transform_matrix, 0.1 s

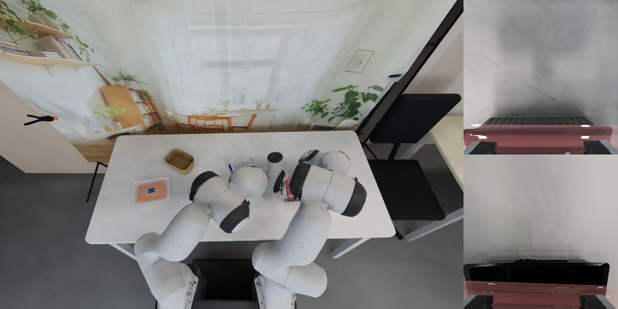R 457 -452 88, 1 23 -97, -100 0 -1, 59. L 459 -292 82, 1 -27 -96, 100 0 1, 58. Camera -148 -40 1255, 57 2 -82, 2 -100 -1
right matrix: 0.000 -1.000 0.008 0.457 -0.974 0.002 0.226 -0.452 -0.226 -0.008 -0.974 0.088; gripper: 0.059
left matrix: 0.000 1.000 0.006 0.459 0.962 0.002 -0.272 -0.292 -0.272 0.006 -0.962 0.082; gripper: 0.058

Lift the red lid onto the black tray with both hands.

right matrix: -0.029 -1.000 0.006 0.462 -0.965 0.030 0.261 -0.449 -0.261 0.002 -0.965 0.088
left matrix: 0.026 1.000 -0.001 0.466 0.964 -0.025 -0.265 -0.312 -0.265 0.006 -0.964 0.092; gripper: 0.059
